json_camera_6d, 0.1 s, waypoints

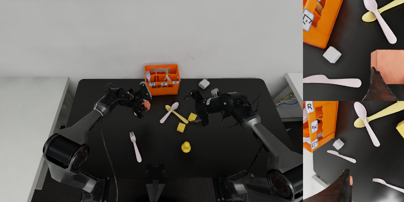R 169 39 768, -43 16 89, 28 96 -3, 100. L -38 24 844, 43 21 88, 34 86 -38, 29. Camera 880, 0 -54 -84
{"right": {"position": [0.169, 0.039, 0.768], "rotation": [0.858, -0.238, 0.455, 0.284, 0.958, -0.035], "gripper": 0.100}, "left": {"position": [-0.038, 0.024, 0.844], "rotation": [0.834, -0.462, -0.300, 0.341, 0.861, -0.377], "gripper": 0.029}}

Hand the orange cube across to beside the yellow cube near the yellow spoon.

{"right": {"position": [0.141, 0.031, 0.772], "rotation": [0.859, -0.122, 0.497, 0.218, 0.966, -0.138], "gripper": 0.100}, "left": {"position": [-0.023, 0.030, 0.832], "rotation": [0.855, -0.386, -0.346, 0.246, 0.890, -0.384], "gripper": 0.000}}
